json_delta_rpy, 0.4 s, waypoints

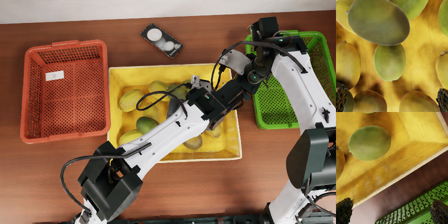R 400 -193 144, 16 19 -97, 84 -54 3, 78. L 318 -33 130, 40 18 -90, -14 -96 -26, 85. Camera 41 24 898, 35 0 -94, -4 -100 -1

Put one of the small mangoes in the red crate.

{"right": {"position": {"x": 0.0, "y": -0.1, "z": 0.0}, "rotation": {"roll": 0.1, "pitch": 0.0, "yaw": -0.1}, "grip": 0.86}, "left": {"position": {"x": 11.3, "y": 22.0, "z": -57.7}, "rotation": {"roll": 2.2, "pitch": 1.5, "yaw": -5.1}, "grip": 0.89}}
